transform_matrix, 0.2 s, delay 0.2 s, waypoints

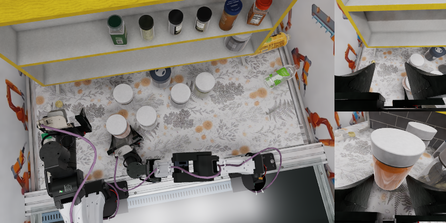R 227 195 33, 96 29 0, 29 -95 15, 81. L 274 315 292, 98 -1 -21, -1 -100 -1, 78. Camera 36 42 1130, 22 -4 -98, -18 -98 0
right matrix: -0.043 0.288 0.957 0.227 0.141 -0.946 0.291 0.195 0.989 0.147 0.000 0.033; gripper: 0.081
left matrix: 0.210 -0.013 0.978 0.274 -0.008 -1.000 -0.012 0.315 0.978 -0.005 -0.210 0.292; gripper: 0.078

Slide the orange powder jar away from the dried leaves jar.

right matrix: -0.044 0.300 0.953 0.229 0.134 -0.943 0.303 0.201 0.990 0.141 0.001 0.031; gripper: 0.066
left matrix: 0.211 -0.020 0.977 0.274 -0.004 -1.000 -0.020 0.314 0.977 0.000 -0.211 0.292
